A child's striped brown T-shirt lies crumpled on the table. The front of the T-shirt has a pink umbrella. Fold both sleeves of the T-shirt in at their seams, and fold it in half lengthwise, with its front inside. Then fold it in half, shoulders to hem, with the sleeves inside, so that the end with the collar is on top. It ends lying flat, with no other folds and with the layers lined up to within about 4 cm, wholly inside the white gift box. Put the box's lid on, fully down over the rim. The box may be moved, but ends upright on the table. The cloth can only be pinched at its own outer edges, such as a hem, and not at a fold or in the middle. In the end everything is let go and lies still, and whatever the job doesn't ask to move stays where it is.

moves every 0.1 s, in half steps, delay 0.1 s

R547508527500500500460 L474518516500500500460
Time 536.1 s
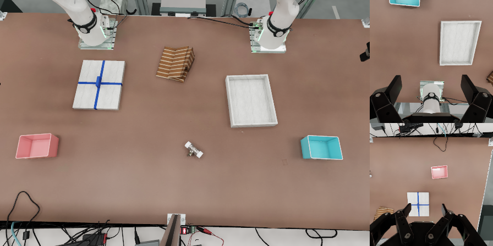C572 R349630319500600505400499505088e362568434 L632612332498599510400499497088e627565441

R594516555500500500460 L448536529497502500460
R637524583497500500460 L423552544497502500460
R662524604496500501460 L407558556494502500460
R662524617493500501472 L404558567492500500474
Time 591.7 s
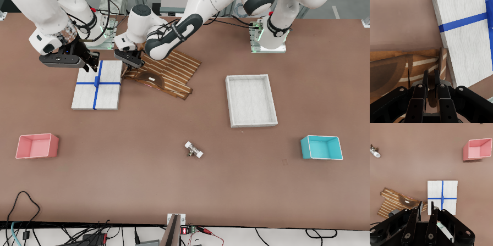C572 R407664358500600500400500502029e367564467 L425720396462592490410466528012e559618418

L495534507494502503490
L498532507
L500530506
L500530506
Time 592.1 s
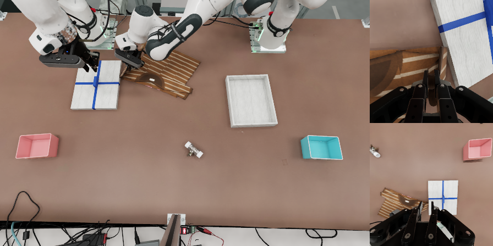C572 R407664358500600500400500502029e367564467 L424721397460591489411464529012e558618419

L501530504
L501530504
L500530506
L500528506
L500528506
L500528506
L500528506
L500528506
L500528506
L508520503
L518510499
L533506494
L550500489499498501490
L570502482498494504490
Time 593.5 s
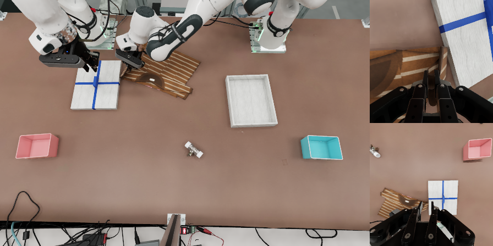C572 R407664358500600500400500502029e367564467 L425721396459590489412464529012e559617418

L584504476500490506490
L594504475500490506490
L598504480500490506490
L591504487498492504490
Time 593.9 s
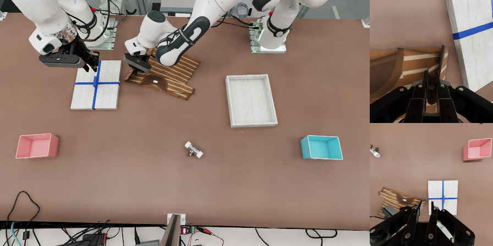C572 R407664358500600500400500502029e367564467 L433722391455588488412459525012e563611416

L581504493500494503490
L562502502
L546502509500498500490
L529502514
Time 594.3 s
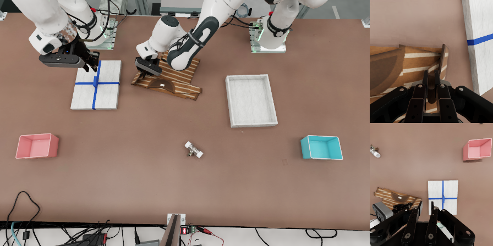C572 R407664358500600500400500502029e367564467 L443722387453587486413456520012e567605415

L518502516
L511500517
L508500517
L508500517
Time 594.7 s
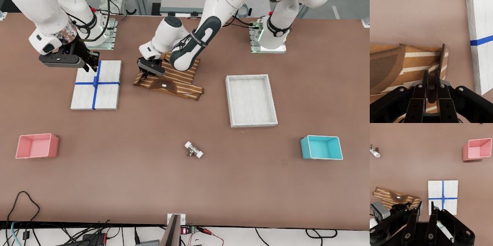C572 R407664358500600500400500502029e367564467 L445722387452587486413455519012e568604415

L506500516
L505500512
L502500509
L500500506
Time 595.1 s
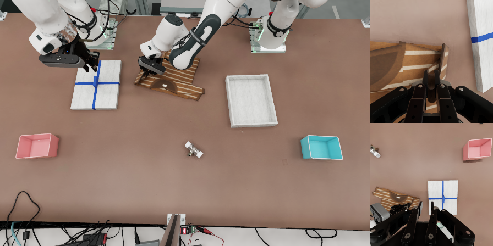C572 R407664358500600500400500502029e367564467 L446722389453587486413456520012e569603415

hold
hold
L499500499499500499517
L499500499499500499517
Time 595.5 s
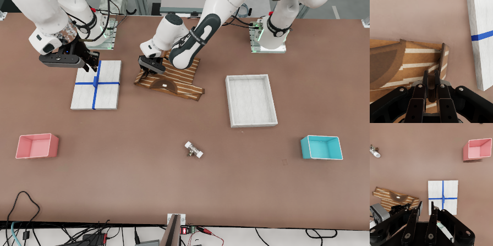C572 R407664358500600500400500502029e367564467 L446722389453587486413456521012e569603415

L497500497500500500517
L490494498500500503507
L485486498
L483486497
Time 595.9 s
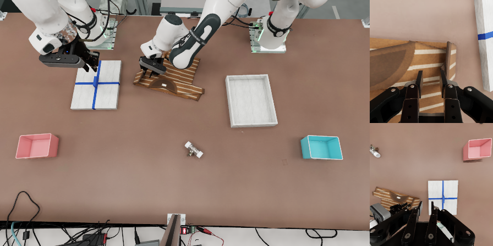C572 R407664358500600500400500502029e367564467 L448724389455588485411459521029e569603415

L483486497
L485486498
L487490498
L493494498
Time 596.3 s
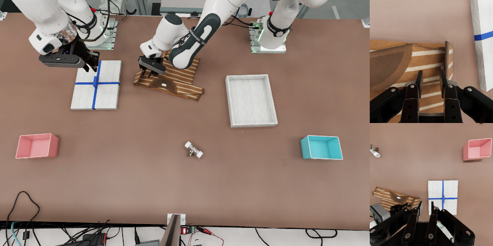C572 R407664358500600500400500502029e367564467 L447723389454587485412457521029e569603415

L496498498
hold
hold
L517476503500502500500
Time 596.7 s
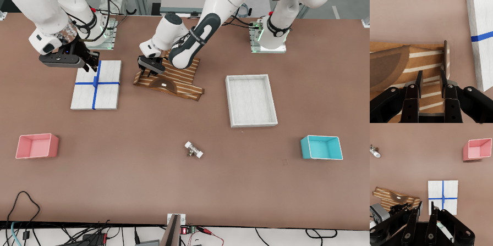C572 R407664358500600500400500502029e367564467 L446722389453587485412456521029e569603415

L537448507500504497500
L554438502499512493500
L574438497496518487500
L587448491495524480500
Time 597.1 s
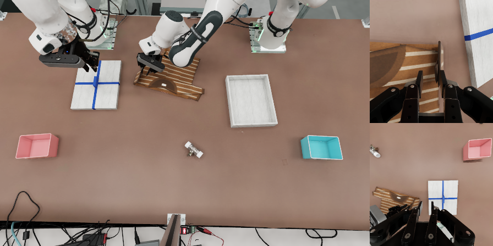C572 R407664358500600500400500502029e367564467 L446716389452587486414455523029e572600415

L592460491495524477500
L597468492495530474500
L598474494495536472500
L599476493497540470500
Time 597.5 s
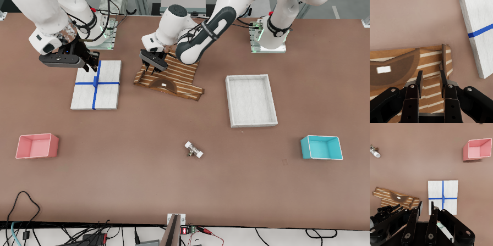C572 R407664358500600500400500502029e367564467 L455709385458590488414464536029e581594411

L599476490497542470500
L621468481493556463500
L641460476490570454500
R527510535500504500500 L655462474490580454500
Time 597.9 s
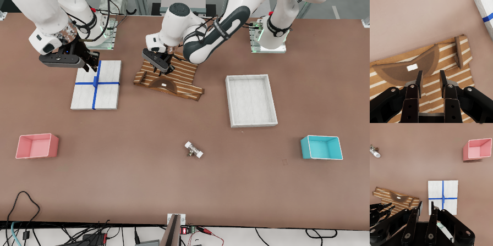C572 R407664358500600500400500502029e367564467 L467706381469595492420479557029e589590408

R554520573500510500500 L661466474490584457500
R577530606500514500500 L659484484494586464500
R590532629499518499500 L656502492497588470500
R590530635499518496500 L651514499501588475500
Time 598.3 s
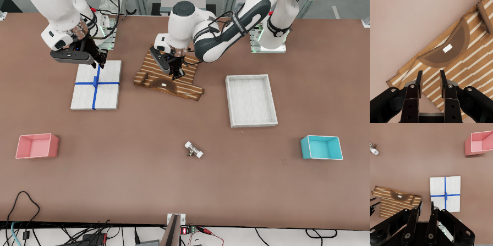C572 R414668366498600501400498507029e367564470 L487701373486599494448498586029e600585407

R584528632497520494500 L647518500504586478500
R571524612497518494500 L631516504504576480500
R561520596500516494500 L617512506503566483500
R544514568500512494500 L589506511503550486500
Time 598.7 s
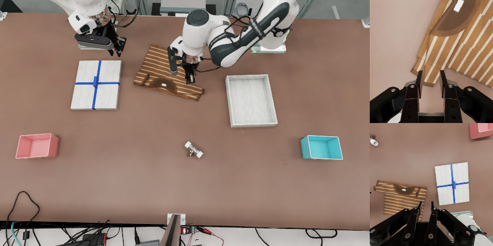C572 R426672385497600499401497515029e365566480 L505704369494600498487502599029e608582406

R534508548502510493500 L569502515502536487500
R523504528502508493500 L546496517502522490500
R515500516502506493500 L532494520500514492500
R512498510502504493500 L525492518500510494500
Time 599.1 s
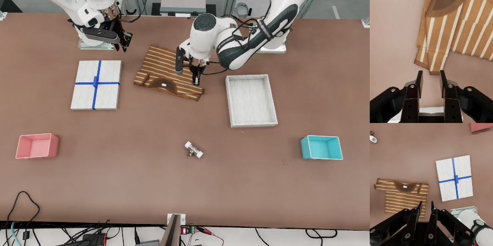C572 R430674391497600499402497519029e364567483 L512706368497600499504501600029e612581406

R512498510502502493500 L523492516500506494500
R512498510503502494500 L525494515500506494500
R512498510503502494500 L526494514500506494500
R508496509 L522494512
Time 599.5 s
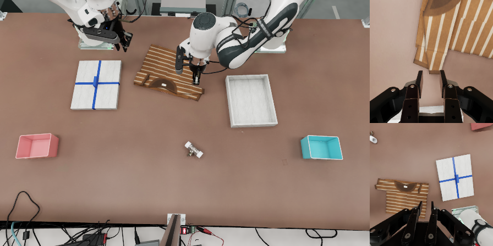C572 R430674392498600499402498520029e364567484 L513706369498600499506501600029e612581407

R505496506 L517494509
L508494506
L503496503
R496500498
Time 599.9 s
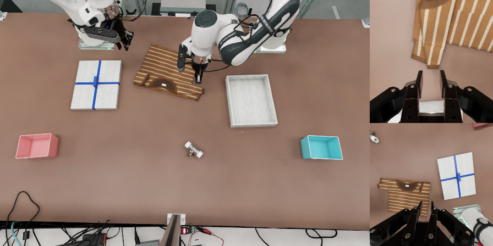C572 R432674393500600500402500520029e364568484 L516705370500600498508502600029e612579409

R496502498 L496502501
R496502498 L494502500
L494502500
L494502500
L494502500
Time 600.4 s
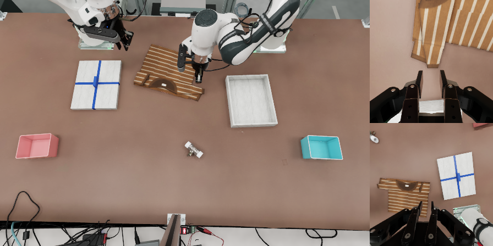C572 R431674393500600500402500520029e364568485 L516704371500600498508502600029e612578410

L494502500
L494502500
L494502500
L494502500
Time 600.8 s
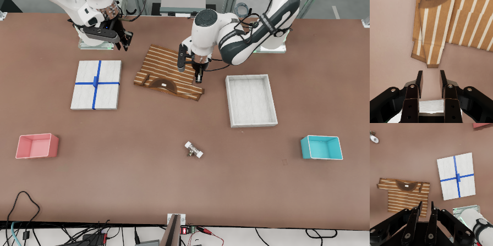C572 R431674392500600500402500520029e365568484 L516704371500600498508502600029e612579410

R519550494500510500500 L492532497501492501500
R536602486501520499500 L489560494501484501500
R553650478500528500500 L486584491501478501500
R565684476503534500500 L481598491500478503500
R570692476506534500500 L478598488497482503500
